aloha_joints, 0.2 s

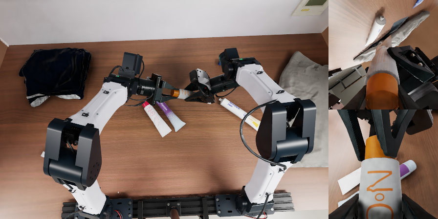R joints 5 119 90 -58 -61 -83, 386 -68 138, -6 87 -48, 100 2 -8, 37. L joints -17 113 80 -26 60 -86, 383 -18 160, 0 -90 -43, 79 -27 56, 28. Camera 72 27 796, 36 -1 -93, -4 -100 -1
[-0.300, 1.972, 1.395, -0.453, 1.042, -1.507, 0.31, 0.080, 2.082, 1.567, -1.013, -1.061, -1.443, 0.41]

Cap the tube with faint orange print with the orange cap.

[-0.297, 1.981, 1.394, -0.441, 1.086, -1.241, 0.19, 0.089, 2.080, 1.565, -1.007, -1.086, -1.441, 0.20]
